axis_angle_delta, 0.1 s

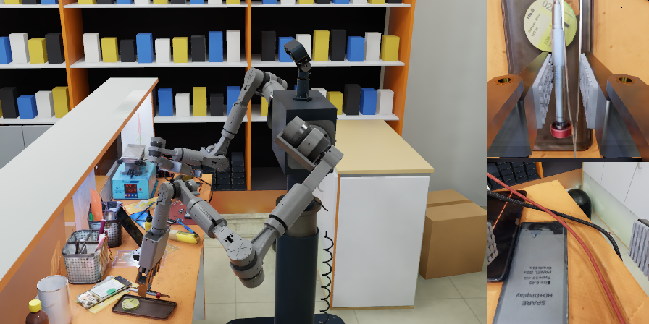R 372 -444 85, -43 -76 -48, -87 50 -1, 81. L 518 381 57, 24 -10 -97, -37 -93 0, 19. Base. Camera 375 1737 929, -10 -93 -34, -99 10 0

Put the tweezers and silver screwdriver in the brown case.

right position: 0.0 0.0 0.0
left position: -0.1 0.1 0.0; gripper: 1.4
base: 0.0 0.0 0.0
